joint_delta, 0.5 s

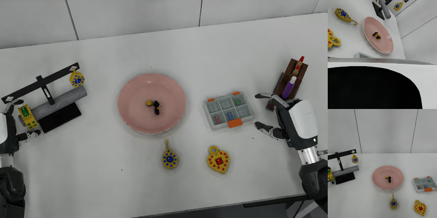R joints -2 -51 30 -8 -15 -3 -34, 438 -253 138, 40 86 -31, 68 -5 74, 67, tips -63 109 176, -56 198 166, -41 122 106, -58 127 97, -85 124 93. L joints -15 37 -15 21 20 5 11, 552 371 51, 56 -47 -69, 83 34 44, 85, tips -4 99 189, -5 206 180, 5 124 115, 23 129 113, 45 130 116. Camera -3 63 1093, 45 -7 -89, -14 -99 0

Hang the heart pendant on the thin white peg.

R500500500500500500500505t500500500l500500500 L542541528376480554462507t500501500i500499500
